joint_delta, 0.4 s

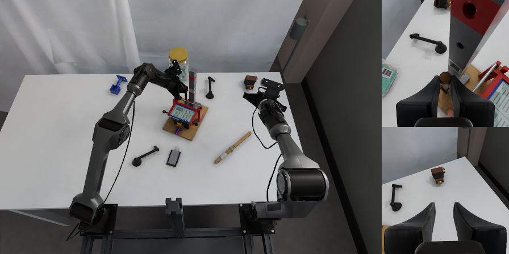R joints -16 85 -56 -38 18 54, 422 -334 216, 78 -17 -60, -31 -94 -14, 25. L joints -13 145 -139 -36 63 59, 524 -20 142, 24 -64 -73, -94 -34 -1, 15. Camera -142 -38 951, 50 -1 -87, -1 -100 1

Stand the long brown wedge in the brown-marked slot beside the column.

R509571450621642499501 L500486528498480519485
